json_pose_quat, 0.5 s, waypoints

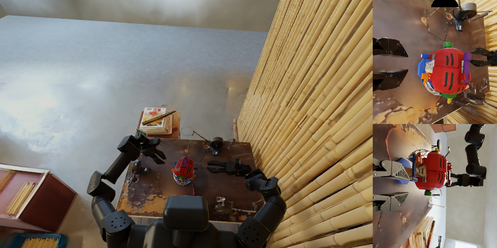R 505 -157 130, 16 96 -23, 99 -16 0, 29. L 514 162 162, -5 -56 -82, -99 11 -1, 29. Camera -99 -3 1261, 66 1 -75, 5 -100 2
{"right": {"position": [0.505, -0.157, 0.130], "rotation": [0.401, -0.597, -0.508, -0.474], "gripper": 0.029}, "left": {"position": [0.514, 0.162, 0.162], "rotation": [0.217, 0.636, -0.713, 0.202], "gripper": 0.029}}

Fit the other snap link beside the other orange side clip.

{"right": {"position": [0.513, -0.166, 0.135], "rotation": [0.404, -0.592, -0.514, -0.472], "gripper": 0.030}, "left": {"position": [0.508, 0.175, 0.165], "rotation": [0.204, 0.647, -0.708, 0.196], "gripper": 0.030}}
